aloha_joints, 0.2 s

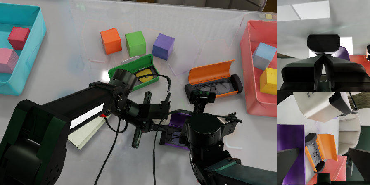R joints 24 114 45 41 19 102, 461 -115 125, 89 5 -45, 46 -5 89, 97. L joints -19 144 99 -31 49 73, 414 -40 47, -13 -78 -61, 99 -16 0, 0. Camera 137 2 762, 48 4 -87, 8 -100 0
[-0.327, 2.517, 1.729, -0.546, 0.860, 1.276, 0.00, 0.419, 1.987, 0.792, 0.720, 0.326, 1.785, 1.00]

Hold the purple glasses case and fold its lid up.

[-0.327, 2.523, 1.724, -0.545, 0.826, 1.273, 0.00, 0.433, 1.957, 0.763, 0.736, 0.336, 1.782, 1.00]
